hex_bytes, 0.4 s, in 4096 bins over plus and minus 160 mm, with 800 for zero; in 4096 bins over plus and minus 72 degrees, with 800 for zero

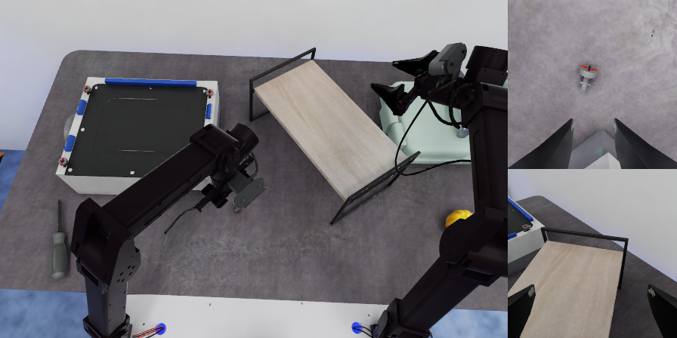R 298 554 513, -70 35 62, 67 3 74, 88. L -53 761 318, 4 100 2, -70 4 -71, 30. Camera 861, 1 89 45, 100 -1 0

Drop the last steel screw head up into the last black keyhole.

8008008008008008000009637DB9C77EF66C968A87
